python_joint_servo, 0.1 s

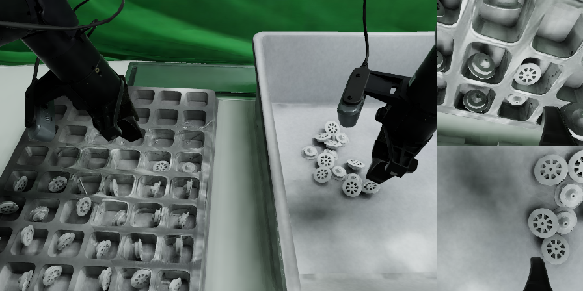R joints 13 108 -84 7 63 -55, 383 -190 85, 7 11 -99, 92 -40 2, 48. L joints -10 114 -92 -19 61 -109, 427 166 100, 13 -32 -94, 95 31 3, 27. Camera 29 33 509, 66 1 -75, 2 -100 1
right.servo_j([0.235, 1.890, -1.458, 0.115, 1.091, -0.966])
right.gripper.move(0.048)
left.servo_j([-0.178, 1.994, -1.607, -0.328, 1.059, -1.904])
left.gripper.move(0.027)

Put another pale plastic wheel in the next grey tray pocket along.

right.servo_j([0.252, 1.924, -1.464, 0.046, 1.109, -0.983])
left.servo_j([-0.174, 2.031, -1.628, -0.268, 1.091, -1.958])
left.gripper.move(0.005)
